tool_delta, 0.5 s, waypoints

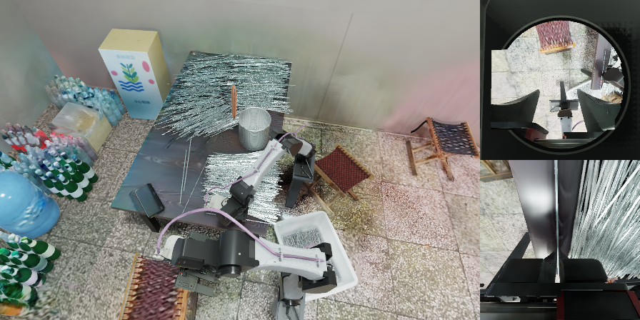R 0 1083 452, -22 97 11, 18 -8 98, 2. L -98 788 176, -47 87 12, 22 -2 98, 87. Camera 1594, 0 82 57, 100 0 0

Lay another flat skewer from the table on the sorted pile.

R517504456507503502498 L500500500500500500501
